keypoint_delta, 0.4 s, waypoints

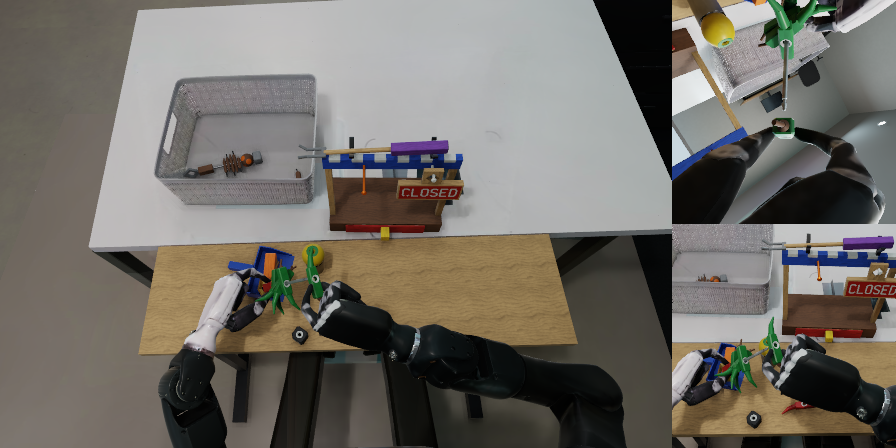R -58 641 218, -52 27 81, -81 -47 -35, 15, tips 3 94 165, 2 131 184, -10 96 122, -27 101 119, -48 106 117. L -158 767 260, 79 49 36, -21 -33 92, 15, tips -4 107 162, -3 144 171, 7 109 114, 24 112 115, 42 111 114. Camera 862, -4 89 45, 100 4 0

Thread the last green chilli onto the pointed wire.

R498504504485492495510506505i500500500r500500500 L502499501503504485497494513t500499500i500499500
